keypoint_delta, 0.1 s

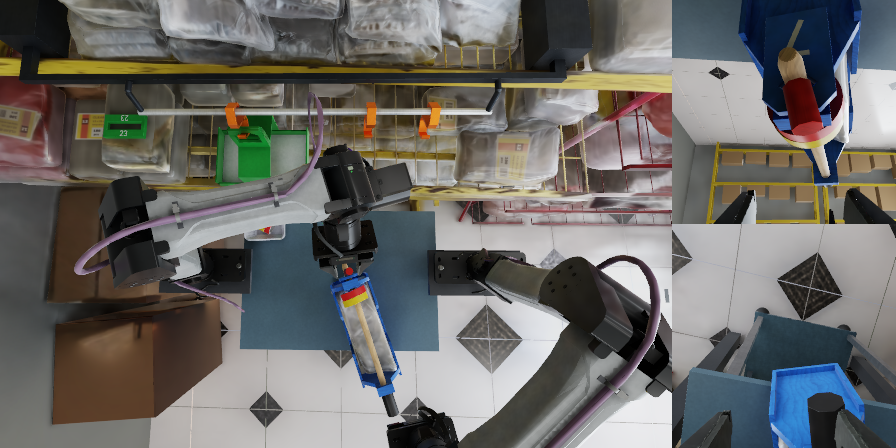R 126 620 -285, 3 98 -20, -98 -1 -21, 43. L 10 606 -7, 8 79 -61, 99 0 13, 35. Camera 775, -2 99 13, 100 2 0

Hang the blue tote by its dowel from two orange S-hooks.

R537435521478506493467495517 L511502465452516504449522559
